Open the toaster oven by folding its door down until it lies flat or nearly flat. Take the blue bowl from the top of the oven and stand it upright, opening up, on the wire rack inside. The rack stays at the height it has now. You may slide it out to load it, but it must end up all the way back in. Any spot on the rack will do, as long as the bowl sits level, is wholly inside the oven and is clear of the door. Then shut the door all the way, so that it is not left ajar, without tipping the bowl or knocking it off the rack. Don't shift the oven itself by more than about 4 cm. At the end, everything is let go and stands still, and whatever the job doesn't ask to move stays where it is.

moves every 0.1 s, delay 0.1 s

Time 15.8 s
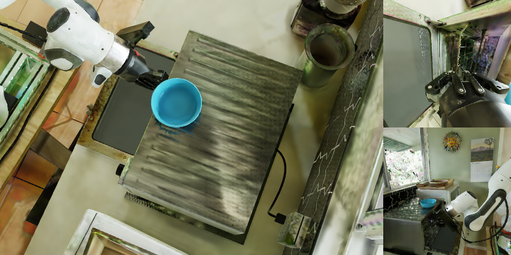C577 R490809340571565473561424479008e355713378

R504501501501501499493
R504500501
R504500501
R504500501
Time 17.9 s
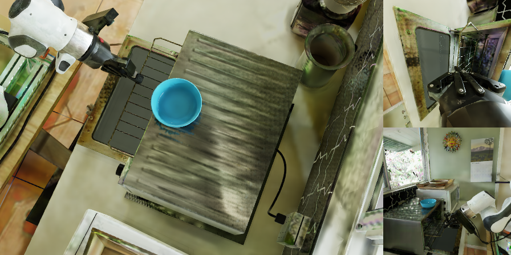C577 R465809350571566473561424477004e327716383

R472500512501501502528
R479500509501500502528
R486500507501500501526
R491499505502501500516e484508504
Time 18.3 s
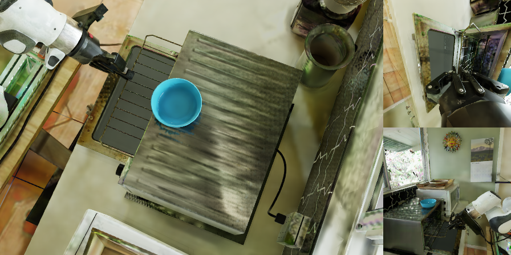C577 R459810352570566473563425478029e318720384

R494498503502501500506e488507504
R495498501
R497497501
R499498501
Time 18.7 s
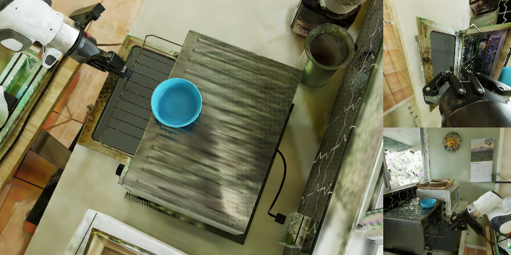C577 R458809353570567474562426476032e316720385

hold
hold
hold
hold
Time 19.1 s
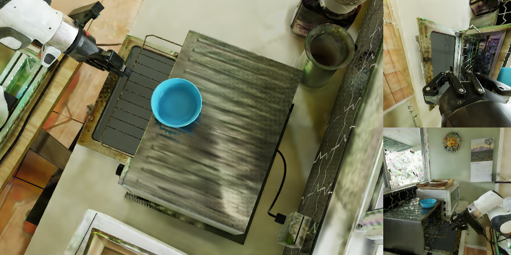C577 R458809353570567474563426477032e314722386

R495491501501500502500
R489481503501500503500
R492463499503500507500
R496447494504500509500
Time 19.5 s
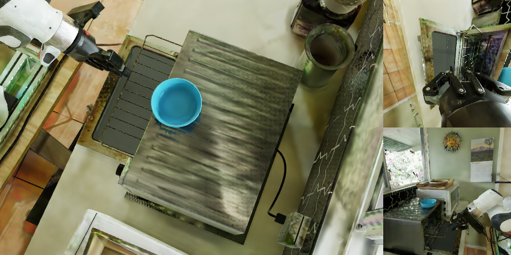C577 R456805354565572476567430474032e309725386

R505433485504500511500
R511426477504500514500
R517425470505501516500
R521426464505502518500
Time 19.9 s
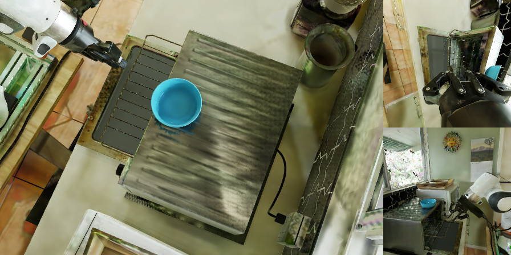C577 R458784351556581481576441472032e308727387

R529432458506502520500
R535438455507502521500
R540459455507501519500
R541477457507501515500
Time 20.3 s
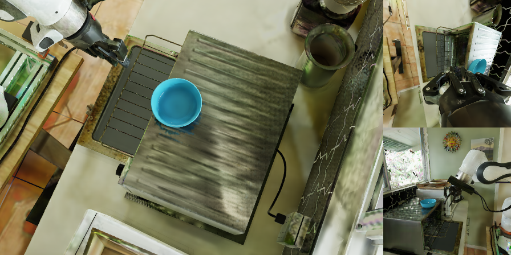C577 R463767343542589483584455470032e319721386

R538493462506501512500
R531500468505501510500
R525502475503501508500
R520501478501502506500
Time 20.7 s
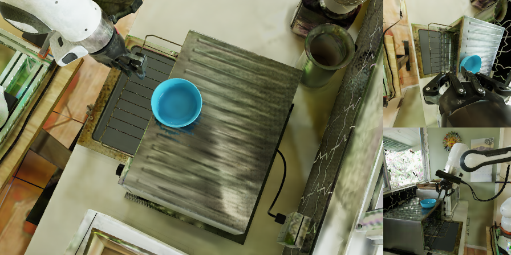C577 R472764336534594489588465468032e333712377

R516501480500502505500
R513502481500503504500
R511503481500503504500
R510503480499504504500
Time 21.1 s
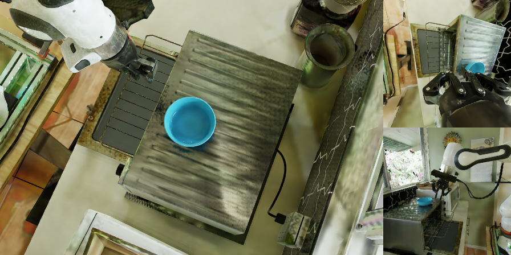C577 R475764334531595491589467469032e339710373

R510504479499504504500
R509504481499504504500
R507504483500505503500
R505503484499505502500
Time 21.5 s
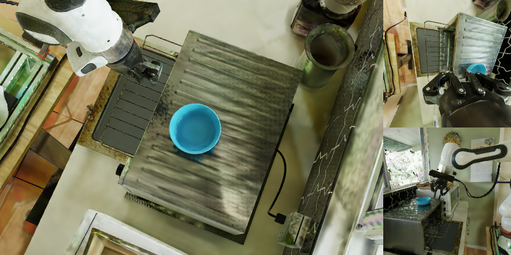C577 R477764333529595492590469470032e341709370

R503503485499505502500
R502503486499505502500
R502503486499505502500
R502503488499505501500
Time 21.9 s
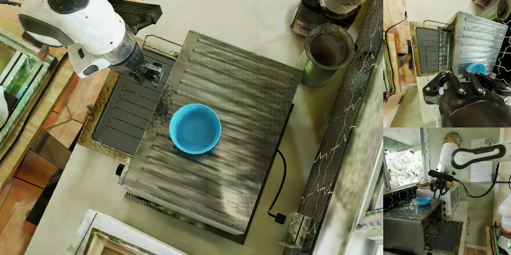C577 R478764331528595491590470468032e343708369

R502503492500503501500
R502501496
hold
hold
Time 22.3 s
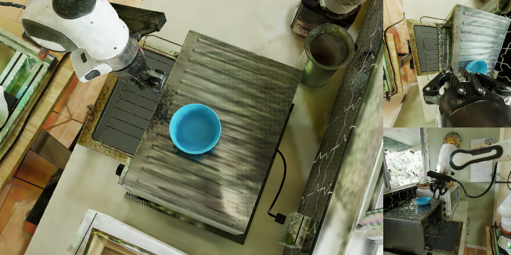C577 R478765329527596490589471466032e344708368

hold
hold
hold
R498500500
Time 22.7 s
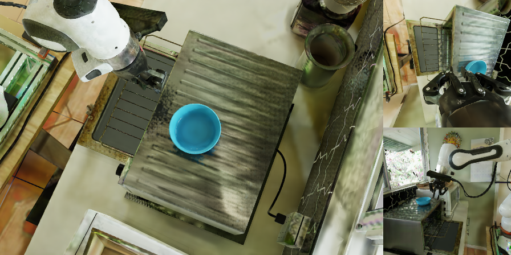C577 R478765329527596490589471466032e344708367

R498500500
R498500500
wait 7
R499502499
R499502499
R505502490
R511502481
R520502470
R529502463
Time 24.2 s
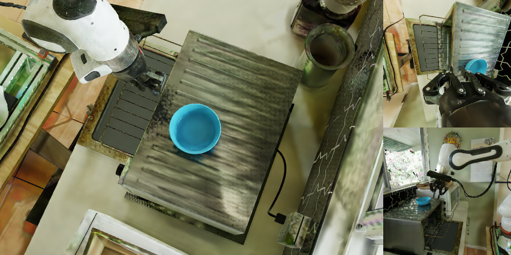C577 R478765324526596488589472464032e346707365

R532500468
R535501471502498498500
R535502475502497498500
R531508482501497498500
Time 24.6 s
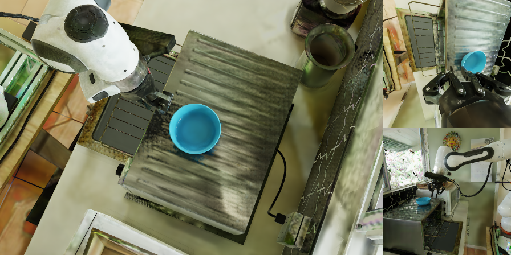C577 R483766315525596488589472464032e351706360

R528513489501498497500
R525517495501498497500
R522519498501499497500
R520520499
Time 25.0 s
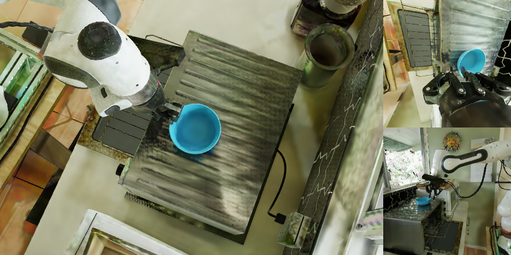C577 R487771312525596489590473466032e355706354

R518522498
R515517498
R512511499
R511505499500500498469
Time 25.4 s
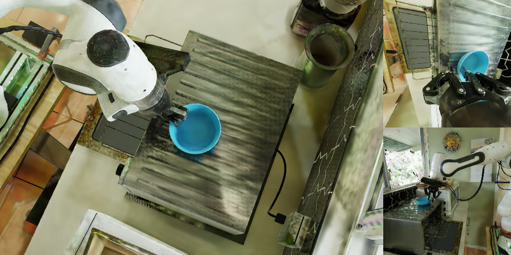C577 R489776312525596490590473466032e357706351

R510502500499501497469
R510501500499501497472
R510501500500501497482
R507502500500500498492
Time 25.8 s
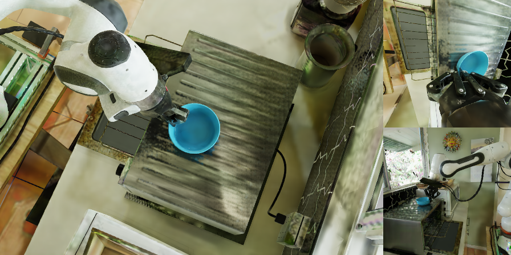C577 R491776312526596489590471466004e357706350

R505502499
R503502499
R501502500
hold
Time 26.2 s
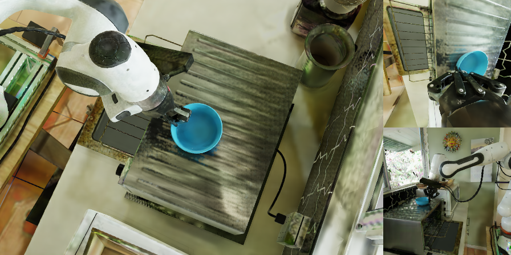C577 R492776312528595489589470466004e357706350

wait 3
R497490502
R494479503
R483474511
R471470519
R471473519
R463479525
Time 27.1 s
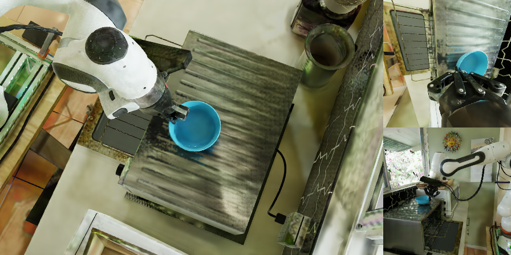C577 R489771315528596489589470464004e354706355

R457488528
R450494531
R457494524
R456493525500498501496
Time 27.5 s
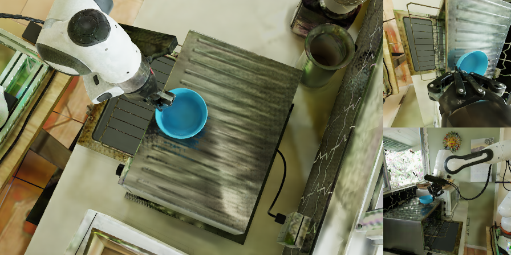C577 R481771321527596489589471464004e348707363

R454493527
R451494531
R459493526
R458493527
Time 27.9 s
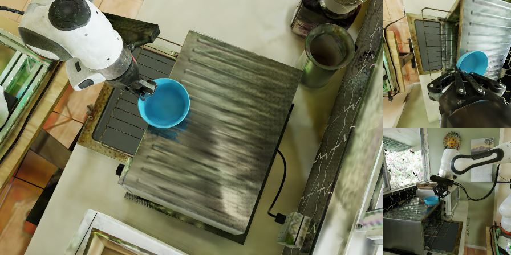C577 R471771327525596489589473464004e339709371

R456494529501497499496
R452495532501497499496
R460494527501497499496
R464505525502497499496
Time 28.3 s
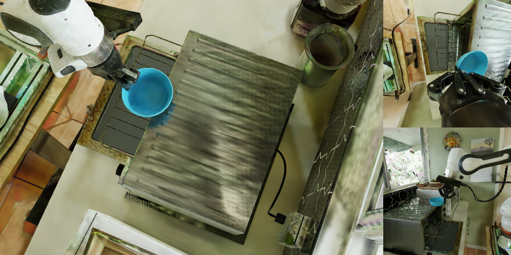C577 R461772334524596488589473464004e331713378

R467516524502497500496
R469523523503497500496
R479531517503497501496
R490535511503497500496e489503501
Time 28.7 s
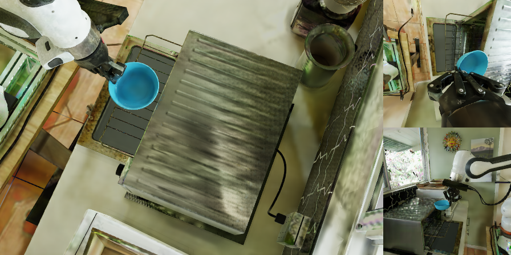C577 R453779339522597488590476464004e325716382

R500537506503497499496e499498496
R509536503503497499496
R514532503504497499496
R517526503504497498496
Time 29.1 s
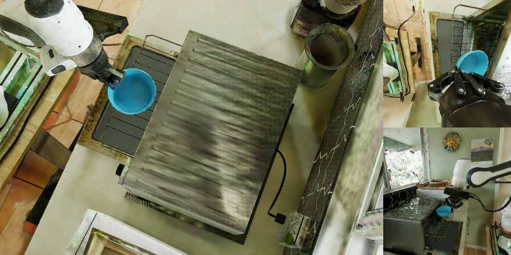C577 R453792338520597488591477464004e326715381

R518519502504498498496
R518513500504498498496
R516509501503499498496
R515505501503499498496
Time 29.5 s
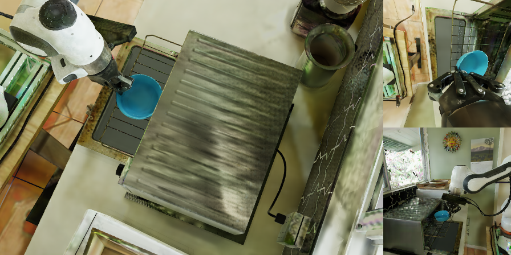C577 R457799337520597489591478465004e330713378

R512500503502499498496
R510499503502499498496
R509499504502499497496
R508500504502499497496
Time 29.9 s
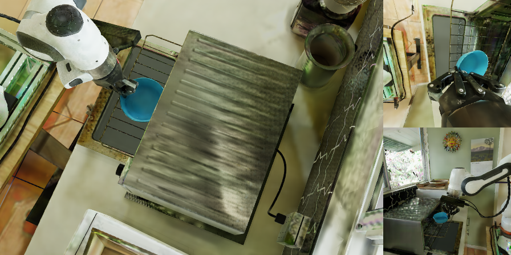C577 R459801337520597490591478465004e333712377

R507502504502499498496
R506502503
R504501504
R503501504
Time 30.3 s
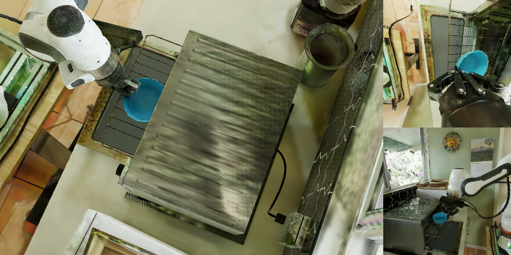C577 R460802337521597490591477465004e334711376

R503501504
R502501504
R502501504
R502501504
R502501504
R502501504
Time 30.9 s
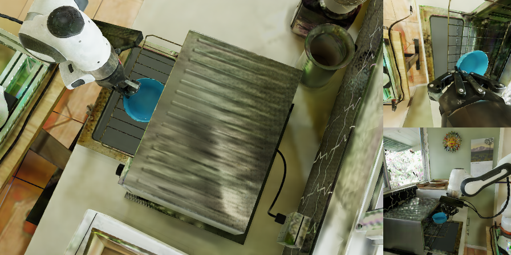C577 R460802337521597490590477464004e334711376

R501501504
R501501503
R500501503
R500501502
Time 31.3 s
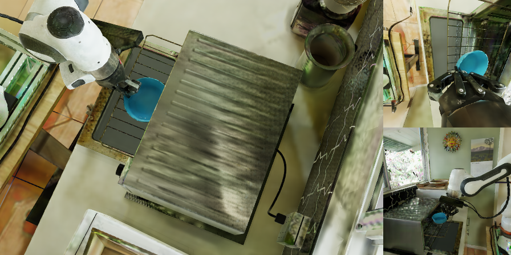C577 R460802337522597491590476464004e334711376

R500501502
R500501502
R500501502501499500520
R500501502501499500520
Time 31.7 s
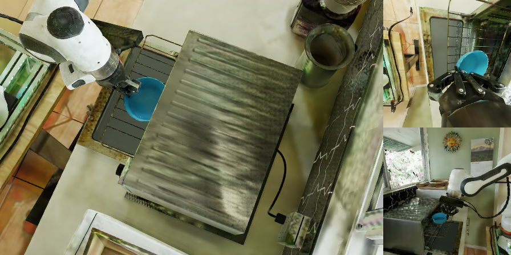C577 R461802337522597491591476465006e334711376

R500500502500499500518
R500497498499500500509
R500494497
R500493497
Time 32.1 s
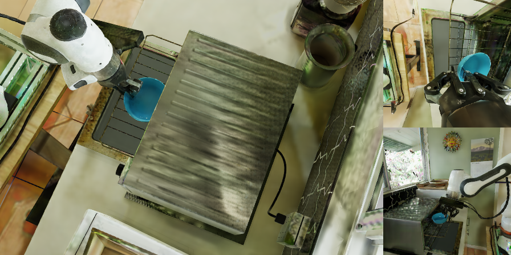C577 R460804338521598493591478465024e335711376

R500493497
R500493497
R500495497
R499497497
R499499498
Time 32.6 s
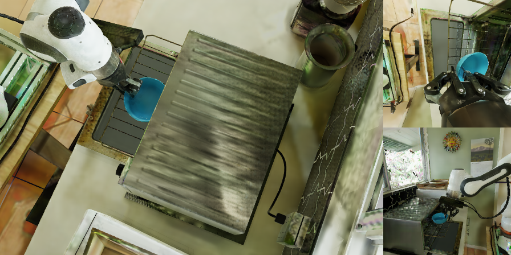C577 R461802338522597492591477465024e334711376

R496487500499500498500
R493476501499500497500
R484470508498499494484
R474469517497499492484
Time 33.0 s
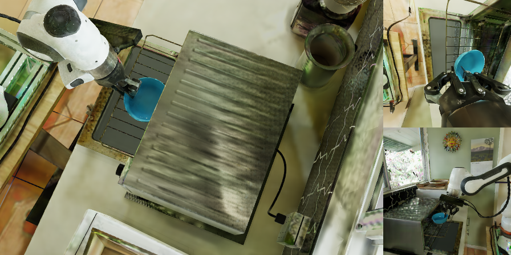C577 R461797336525596490590473465021e330713378

R465487526496499489480
R457506529495500488489
R458517524495500489493
R469531512495501488500
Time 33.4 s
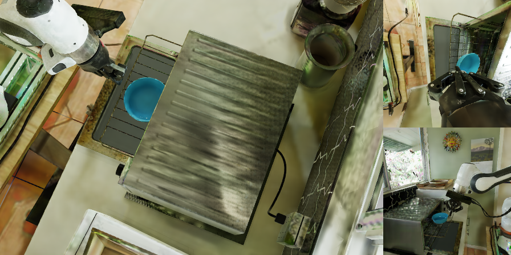C577 R453794345534593488588464468000e317719383

R482541503495502487500
R491540498496503489500
R499543495496502489500
R506543494497502489500
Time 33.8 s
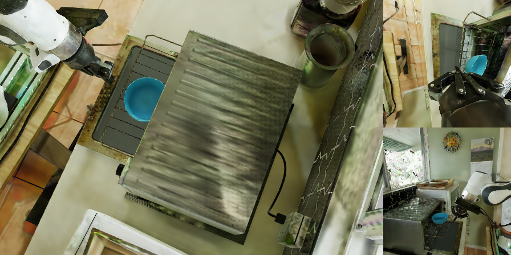C577 R449803345544588482583452470000e309724385

R517532493497501488500
R526523492498500490500
R537514491499500491500
R545510489500500492500e565469484
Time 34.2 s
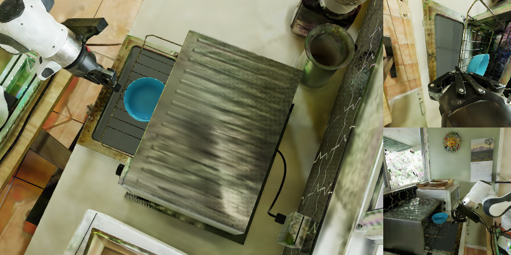C577 R456809341556580476575440473000e317720384

R542509491501500494500
R547507491501500494500
R551505491501500493500
R551504492501499493500
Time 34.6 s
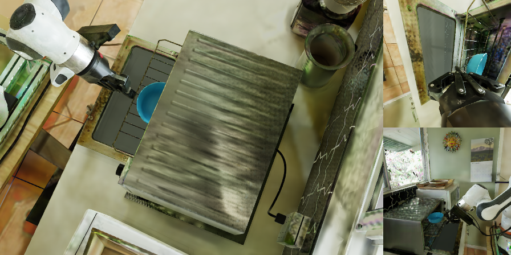C577 R465810337560576474571435474000e329715382

R553504492501499493500
R555503493501498493500
R550502495502498494500
R545501496503498496500
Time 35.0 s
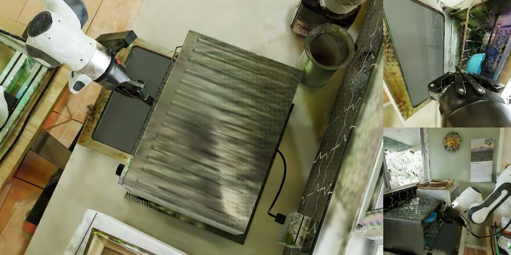C577 R479811333564571472567430476000e346712377

R540500498504498497500
R537499498504498498500
R519498508502500498500
R500500500500500500500
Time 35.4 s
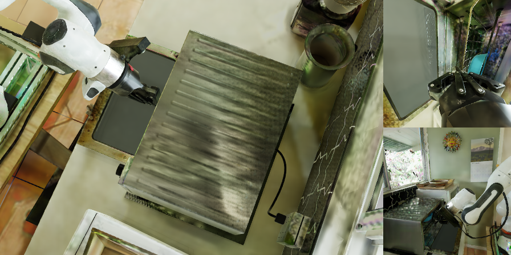C577 R483812331564572472568431476000e353711375

hold
R498499499
hold
hold
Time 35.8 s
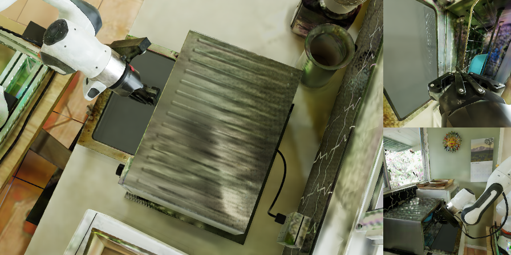C577 R483812331563572472568431476000e353711375

hold
hold
R490499509499501500500
R481499517
R470500527497503500500
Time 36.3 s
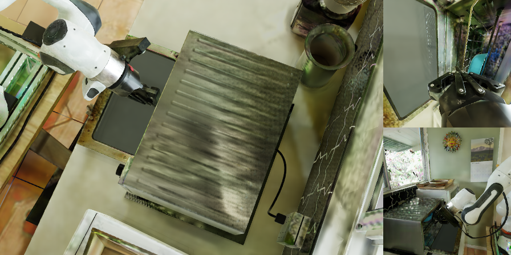C577 R482812332564572472568430476000e350712377

R461502532497505501500e446528554
R455502534496507501500
R463499522496507500500
R463497519495507499500
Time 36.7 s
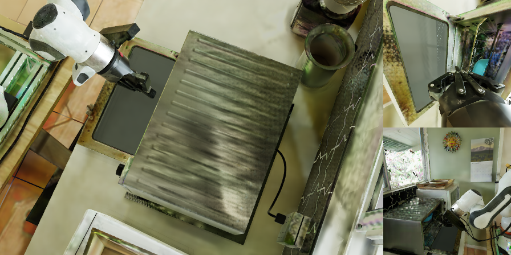C577 R473813343562572470569431477000e339717386

R461498518495508499500
R458501522496508500500
R463501519496507499500
R462500520496507499500
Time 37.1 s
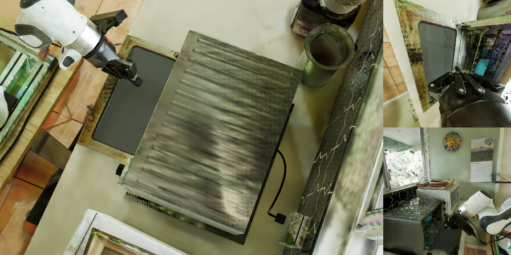C577 R464812350561572466569431477000e323727396

R460501520495508499500
R457502523495508499500e427574518
R464501518495507498500e438567513
R463500517495508497500
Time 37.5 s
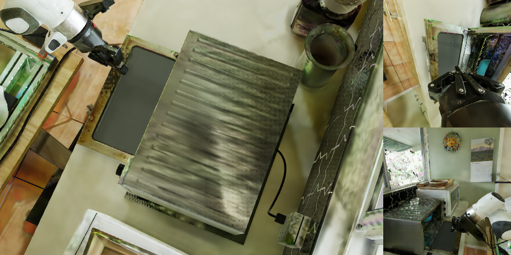C577 R453813359559571461568431477000e303743400

R462501517495508497500
R459503520495508498500
R466503515495507498500
R470514511495507498500
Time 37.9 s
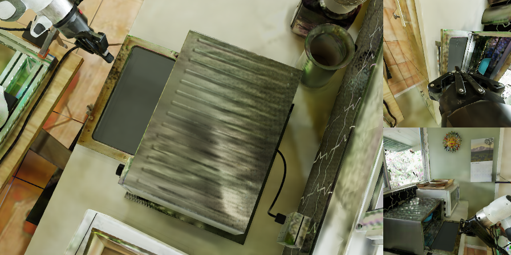C577 R444813367558570458567430476000e291755398

R475526507495507498500
R478533504496507499500e483531495
R486541500497506500500e494522503
R492544497498504500500
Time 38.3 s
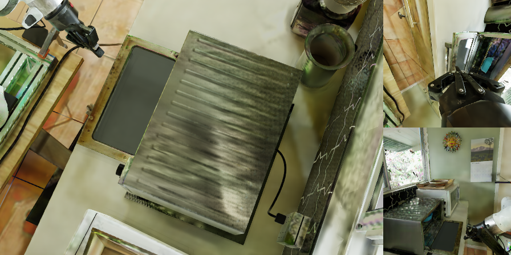C577 R438820371557567453566428477000e284763395

R497544494500504500500
R501533494500503499500
R508527492501503499500
R512523492502502499500
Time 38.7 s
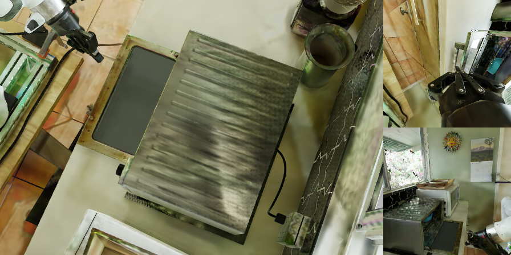C577 R437828369556566451566428478000e284767397

R514523494502502500500e524497522
R511522497e522497520
R511519499
R511515499
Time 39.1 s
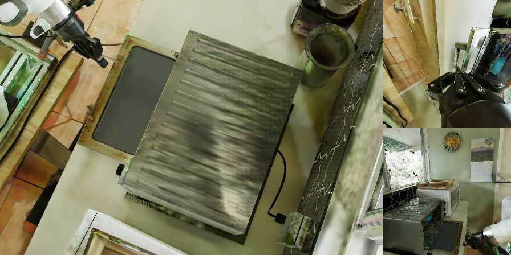C577 R440832367556566450564427476000e288768402

R511513499
R511513498
R511513499
R510514499
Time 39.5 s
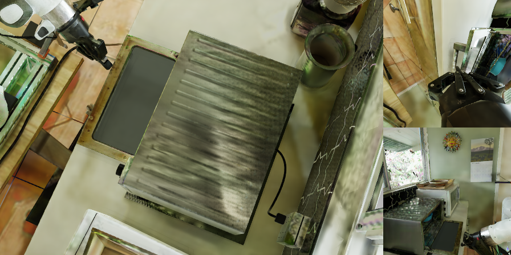C577 R443832366557565450564426477000e291768404

R507513500e515496510
R505512501e512497508
R504511500
R504510500
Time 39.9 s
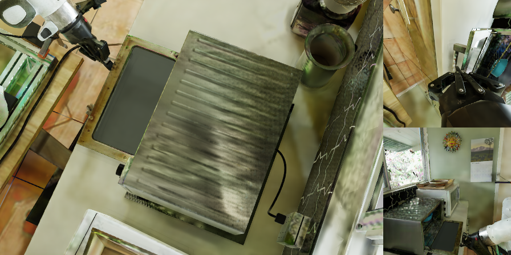C577 R444833366556566450564427476000e293767406

R504509500
R504509500
R503508500
R502506500
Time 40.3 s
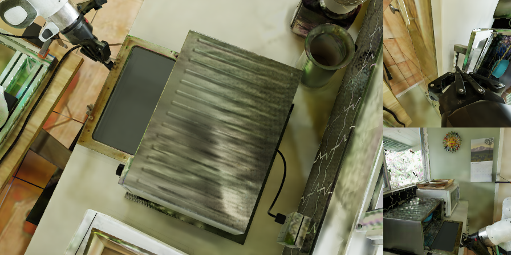C577 R445834366556566450565428476000e295767407

R500504501
R498503502
R498502502
R498501501
